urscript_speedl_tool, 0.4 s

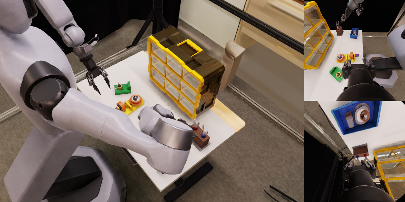R 190 991 612, 66 71 25, -35 0 93, 35. L -241 977 858, 43 77 -47, -74 0 -68, 59. Camera 1128, 0 78 63, 100 0 0

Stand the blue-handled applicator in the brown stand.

speedl(in_tool([0.001, -0.001, 0.000, 0.00, 0.00, 0.01]), a=5) # right
rq_move(152) # right
speedl(in_tool([0.000, 0.000, 0.000, 0.00, 0.00, 0.00]), a=5) # left
rq_move(85) # left
